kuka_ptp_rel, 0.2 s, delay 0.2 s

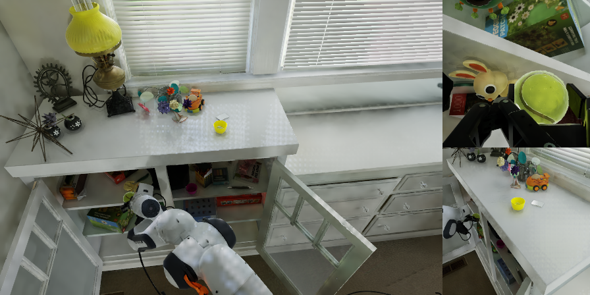R joints 19 73 -3 -69 -2 189 6, 844 276 -326, 71 22 -67, -30 96 0, 60. Camera -16 192 793, 64 -29 -71, -41 -91 1

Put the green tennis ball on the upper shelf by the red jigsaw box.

PTP_REL {A1 -0.31, A2 2.90, A3 0.63, A4 4.82, A5 -0.09, A6 -1.90, A7 -0.55}
GRIP(20.3)
